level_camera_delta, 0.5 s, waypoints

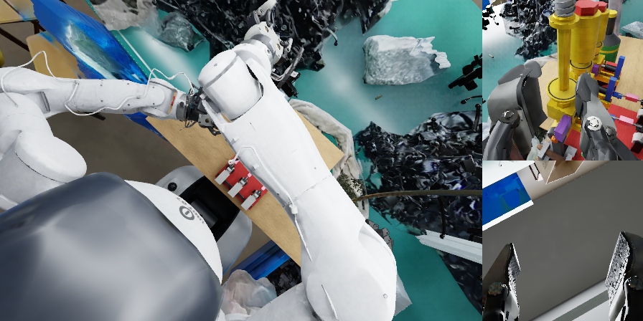R 79 522 336, 36 53 77, -65 -45 61, 77. L -1 698 158, 95 -4 -30, -30 2 -95, 27. Camera 985, 0 100 8, 100 0 0

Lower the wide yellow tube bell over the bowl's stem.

R551613566469485478499 L500500500500500500501
